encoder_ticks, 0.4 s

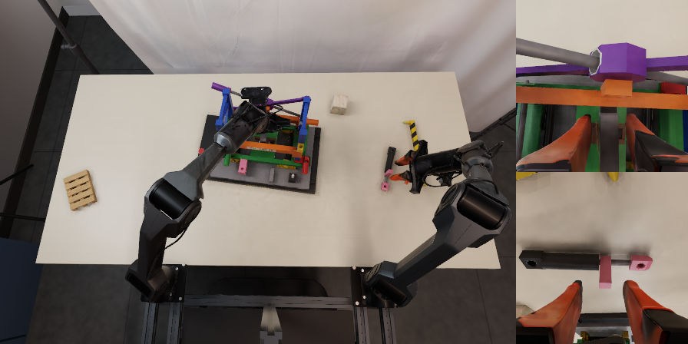R joints -34 118 -71 33 65 53, 332 -405 62, 14 46 -87, -96 28 -1, 41. L joints -27 126 -108 7 53 -36, 448 9 151, 42 -15 -89, -8 -99 13, 29. Camera 2 -3 980, 33 3 -94, 2 -100 -3
1664,3393,1237,2424,2782,2651,41,1736,3478,821,2131,2655,1642,29

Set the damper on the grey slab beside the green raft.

1689,3426,1267,2456,2731,2633,41,1736,3478,821,2131,2655,1642,30
